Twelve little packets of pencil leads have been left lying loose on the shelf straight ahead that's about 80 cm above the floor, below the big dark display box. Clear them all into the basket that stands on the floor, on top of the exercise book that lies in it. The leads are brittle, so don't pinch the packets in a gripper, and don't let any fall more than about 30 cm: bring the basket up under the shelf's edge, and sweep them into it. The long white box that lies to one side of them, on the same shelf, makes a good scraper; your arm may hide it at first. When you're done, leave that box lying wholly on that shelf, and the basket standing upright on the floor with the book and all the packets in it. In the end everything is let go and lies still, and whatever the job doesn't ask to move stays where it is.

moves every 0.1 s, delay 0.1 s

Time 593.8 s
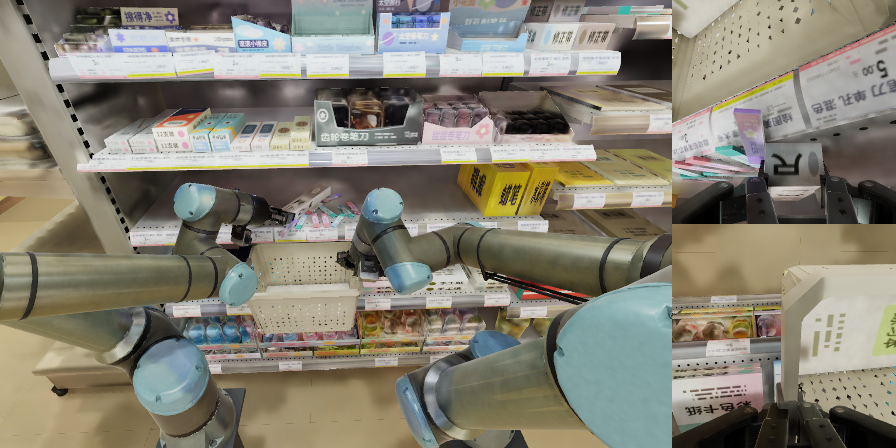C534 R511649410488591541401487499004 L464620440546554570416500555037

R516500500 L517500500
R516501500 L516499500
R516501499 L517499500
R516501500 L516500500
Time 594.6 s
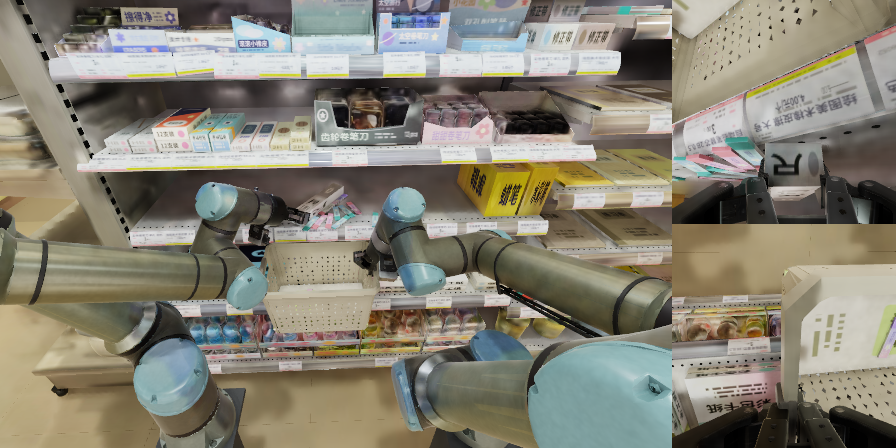C534 R522649410488591541401487499004 L474620440546555570416500555037

R516501500 L516500501
R517501500 L516500500
R517501499 L516500500
R516501499 L516500500
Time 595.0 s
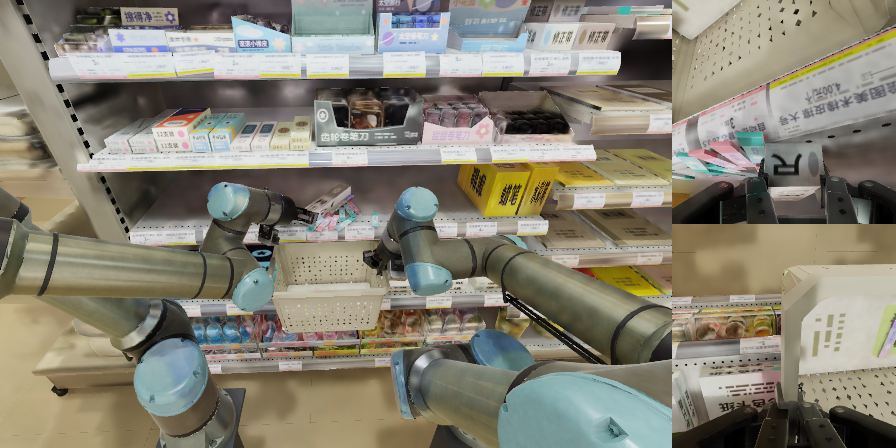C534 R528649410488591541401487499004 L480620440546554570416500555037

R516501500 L516500500
R511501500 L511500500
R511501500 L510500500
R512501499 L511500499
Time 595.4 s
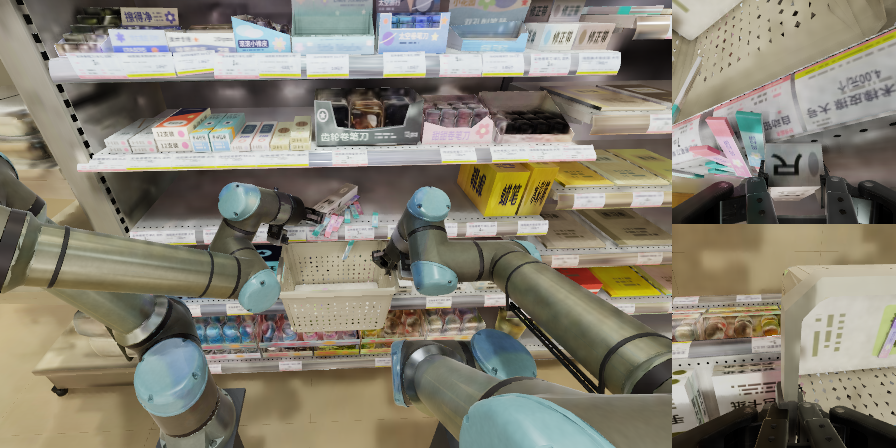C534 R533649410488591541401487499004 L485620440546554570416500555037

R516501500 L515500499
R516501500 L515499499
R516501500 L515499500500501500490
R514501499 L513499499
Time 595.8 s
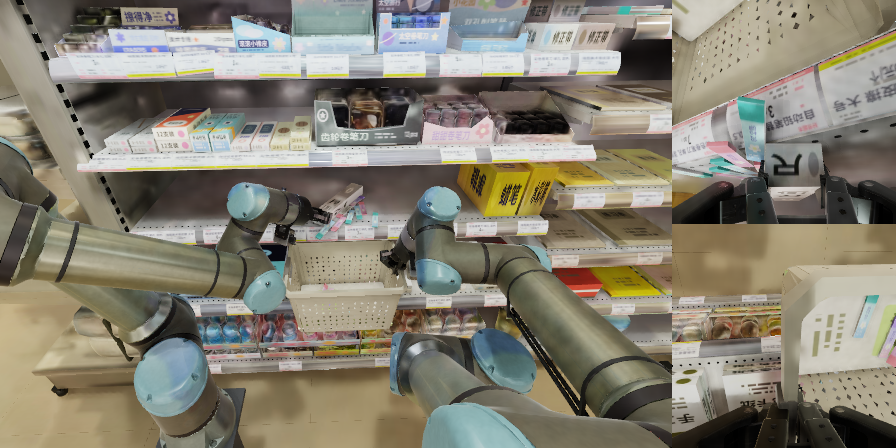C534 R539649411488591541401487499004 L490620440546555570416500555037

R514501499 L511500497500505500490
R514501500 L509500493500509500490
R516501500 L507499492500512500490
R515501500 L507499492500512500490
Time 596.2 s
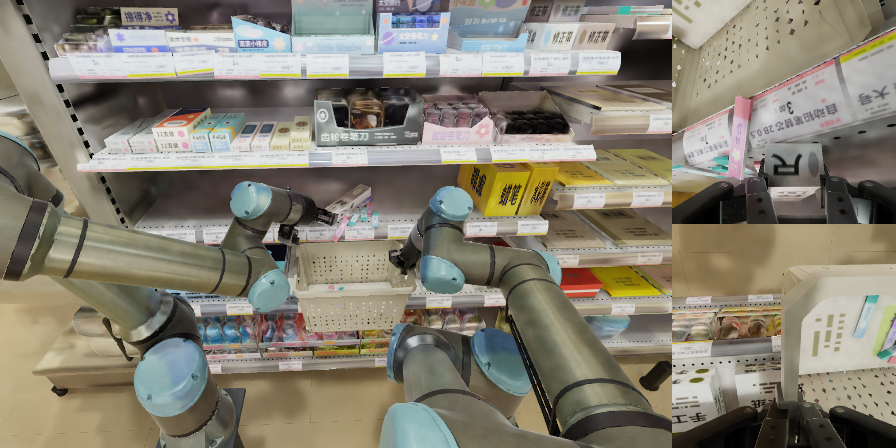C534 R544649411488591541401487499004 L494620439551555566421500561037

R515501500 L506500493500511500490
R515501500 L506500492500511500490
R516501500 L506499492500510500490
R516501500 L506499492500511500490
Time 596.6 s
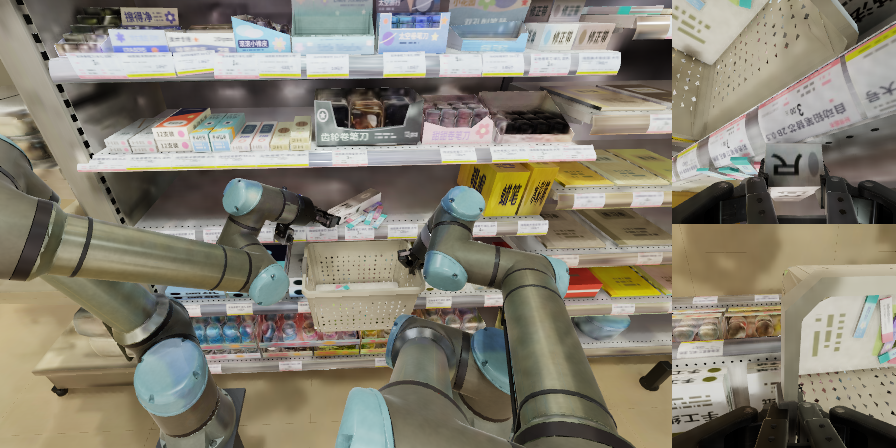C534 R550649411488591540401487499004 L496620436560555558431500572037

R511500500 L504499495500507500490
R511500500 L503500494500508499490
R512500500 L504499492500508499490
R516500501 L504499491500511500490
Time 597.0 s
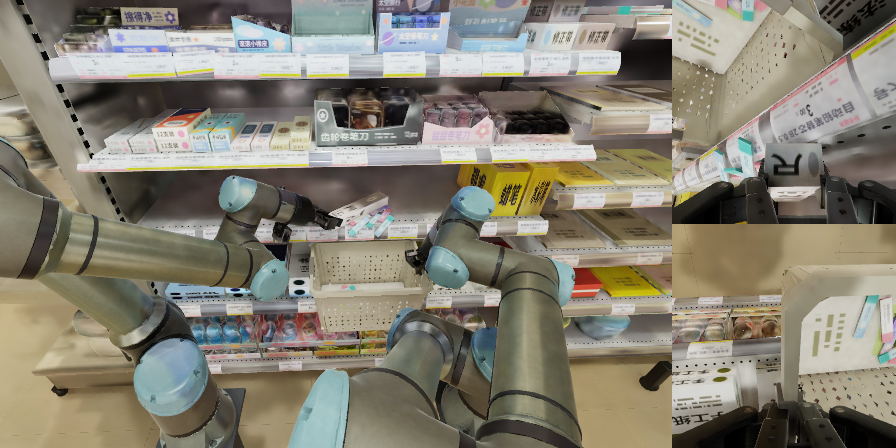C534 R555650411488591540401487499004 L498620433567555551439500579037

R514499500 L504499491500510500490
R511499500 L503500494500508500490
R509499500 L503500493500507500490
R509500501 L503499493500506500490
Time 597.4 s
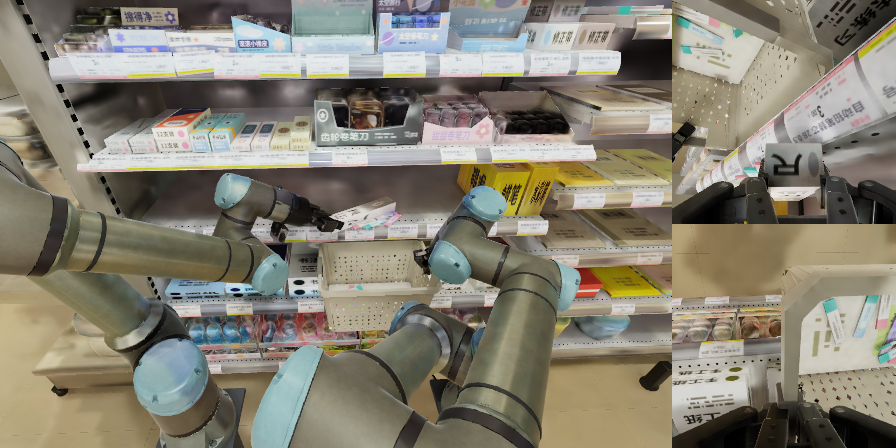C534 R560650411488591540401487499004 L499621430572554543449500586037

R510499501 L502499493500507500490
R508499500 L502499494500506500490
R507499500 L502500495500506500490
R506500500 L502500494500505500490
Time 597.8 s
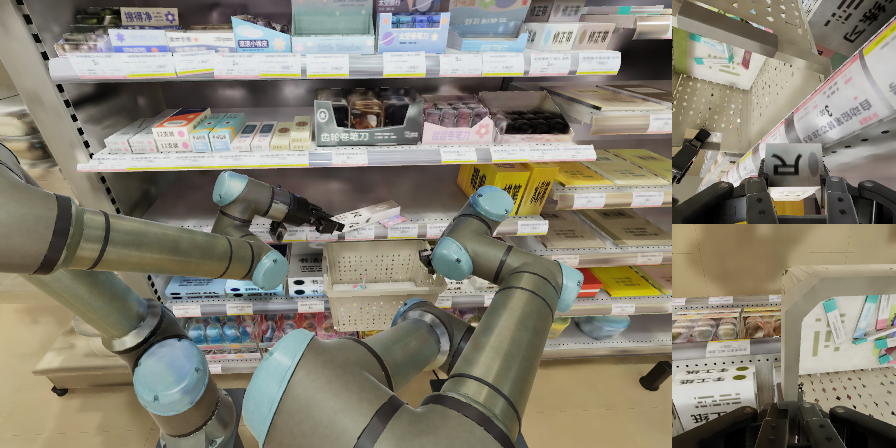C534 R563650411488591540401487499004 L500620427575555536456500590037

R506500501 L501500495500505500490
R506499500 L501499496500504500490
R504499500 L501499498
R503499500 L501499497500502500490
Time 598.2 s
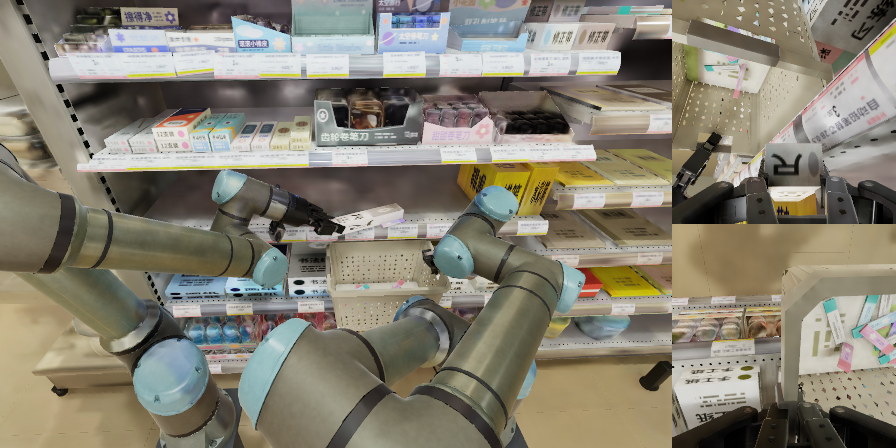C534 R565650411488591540401487499004 L500620426577555532462500592037

R502500501 L501500497500503500490
R504500501 L501500496500504500490
R504500500 L501499497500503500490
R503500500 L501499497500503500490
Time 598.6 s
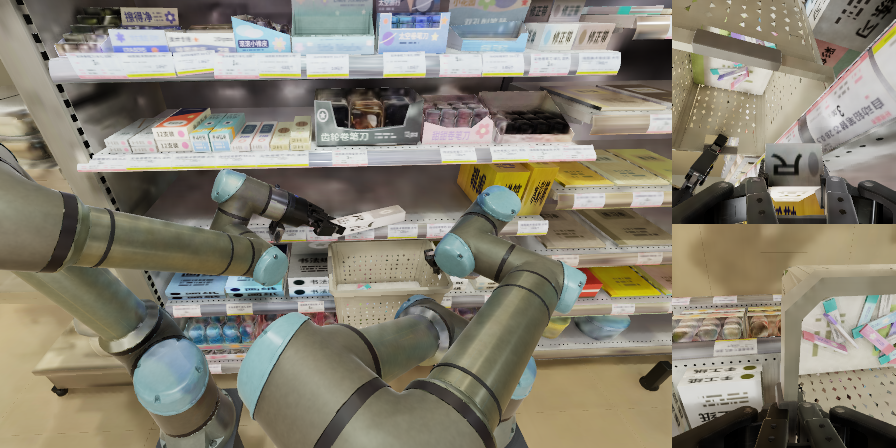C534 R567650411488591540401487499004 L500621424579555529465500594037

R502500500 L501499497
R502499500 L501499498500503500490
R503499500 L501500498
R503499500 L501500498500503500490
